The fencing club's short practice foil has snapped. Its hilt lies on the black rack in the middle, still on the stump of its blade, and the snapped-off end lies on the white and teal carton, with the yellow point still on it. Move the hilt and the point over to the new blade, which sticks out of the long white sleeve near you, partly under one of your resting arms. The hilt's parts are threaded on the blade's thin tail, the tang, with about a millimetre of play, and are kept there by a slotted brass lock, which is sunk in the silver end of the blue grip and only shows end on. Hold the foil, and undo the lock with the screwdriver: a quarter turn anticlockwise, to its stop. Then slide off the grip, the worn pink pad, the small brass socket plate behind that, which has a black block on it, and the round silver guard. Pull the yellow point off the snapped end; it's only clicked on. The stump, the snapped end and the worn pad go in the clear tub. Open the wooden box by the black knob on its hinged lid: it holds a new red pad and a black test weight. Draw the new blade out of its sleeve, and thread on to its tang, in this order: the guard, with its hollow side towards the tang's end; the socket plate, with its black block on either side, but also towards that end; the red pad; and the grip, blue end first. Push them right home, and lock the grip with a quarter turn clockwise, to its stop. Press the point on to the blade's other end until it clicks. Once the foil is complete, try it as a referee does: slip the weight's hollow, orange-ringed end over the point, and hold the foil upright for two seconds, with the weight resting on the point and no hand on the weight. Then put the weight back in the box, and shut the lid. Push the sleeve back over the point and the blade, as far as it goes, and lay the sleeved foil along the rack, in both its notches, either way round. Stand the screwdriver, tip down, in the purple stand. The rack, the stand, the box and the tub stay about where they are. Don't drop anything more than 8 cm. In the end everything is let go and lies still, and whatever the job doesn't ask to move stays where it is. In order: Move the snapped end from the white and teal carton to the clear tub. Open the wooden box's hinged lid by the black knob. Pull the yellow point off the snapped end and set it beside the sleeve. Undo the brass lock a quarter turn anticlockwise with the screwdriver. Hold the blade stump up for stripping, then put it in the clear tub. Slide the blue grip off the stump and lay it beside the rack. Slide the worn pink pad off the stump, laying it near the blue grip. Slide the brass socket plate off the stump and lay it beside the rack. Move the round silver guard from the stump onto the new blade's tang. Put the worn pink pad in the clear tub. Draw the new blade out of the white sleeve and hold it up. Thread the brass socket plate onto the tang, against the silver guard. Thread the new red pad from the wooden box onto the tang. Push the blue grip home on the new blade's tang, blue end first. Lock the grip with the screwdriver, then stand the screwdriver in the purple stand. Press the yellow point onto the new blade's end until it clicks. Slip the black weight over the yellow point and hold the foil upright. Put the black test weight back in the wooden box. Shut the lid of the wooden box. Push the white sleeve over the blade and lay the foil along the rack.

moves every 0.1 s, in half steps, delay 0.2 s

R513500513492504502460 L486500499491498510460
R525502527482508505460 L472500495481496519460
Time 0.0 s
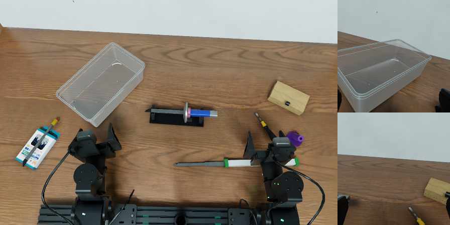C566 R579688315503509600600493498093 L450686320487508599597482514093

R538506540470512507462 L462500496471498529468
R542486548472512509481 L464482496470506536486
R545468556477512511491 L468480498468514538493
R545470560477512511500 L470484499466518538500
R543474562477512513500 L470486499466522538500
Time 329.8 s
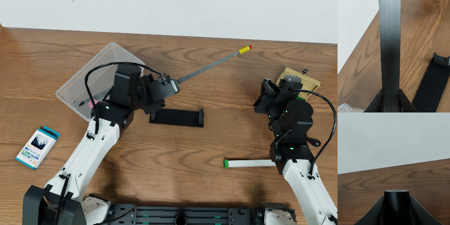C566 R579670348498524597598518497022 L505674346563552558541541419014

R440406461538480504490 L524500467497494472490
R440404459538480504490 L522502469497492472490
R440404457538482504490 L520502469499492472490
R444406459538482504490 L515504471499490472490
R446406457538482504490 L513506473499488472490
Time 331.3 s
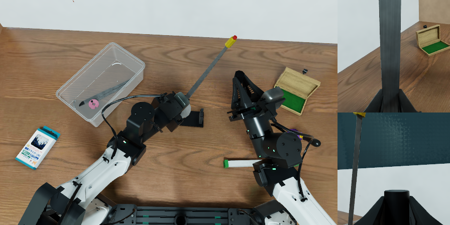C566 R546636333465467588591509540022 L520674337573515567565518426014

R475392481530496505490 L499540488493484482490
R483396485526498505490 L498536490493484484490
R487404485524498507490 L494532490495486486490
R491412482522498507490 L492526492495488488490
R495420486518498507490 L488522493496488490490
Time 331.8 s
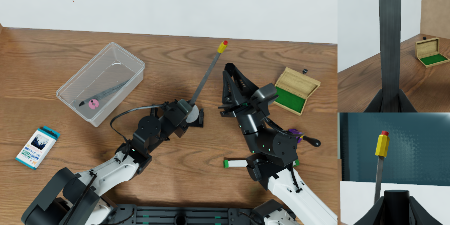C566 R538625332460456580589502546022 L524677335571506570570509429014

R497426488516498507490 L488518493498488490490
R498428490514498507490 L488516493500488490490
R496430492514498505490 L488516493500488490490
R496430492514498505490 L486520493498488490490
R496434492512498505490 L486518493498488492490
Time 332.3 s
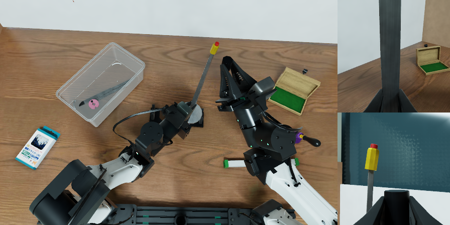C566 R536622334460454579589501546022 L525678334569499573573505431014

R497438488512498505490 L484518493496490494490
R501438482514498505490 L484516493496492498490
R503438480514498507490 L484514493498494498490
R503438480514498507490 L484514491
R503438480514498507490 L486514491
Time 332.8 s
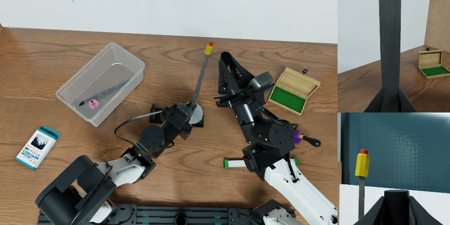C566 R535621335459455579589501546022 L525678334566497575575502434014

R501438480514498507490 L488512495
R501448482512498505490 L494504496
R501468486508500504490 L496498498
R503482490 L498496498
R504488492
